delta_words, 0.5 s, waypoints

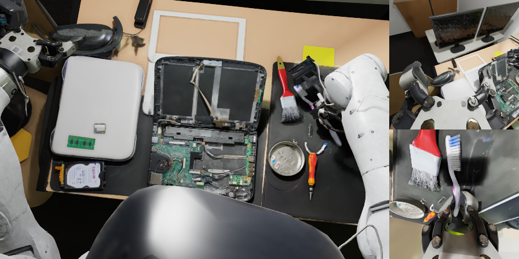R 329 1000 257, 1 100 -1, 83 0 56, 12. L -259 676 354, 48 26 84, 87 0 -50, 120. Camera 1024, 0 98 21, 100 0 0

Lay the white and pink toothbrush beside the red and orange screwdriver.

R right 5 up 31 near 40 tipaway 1 cw 10 close 12
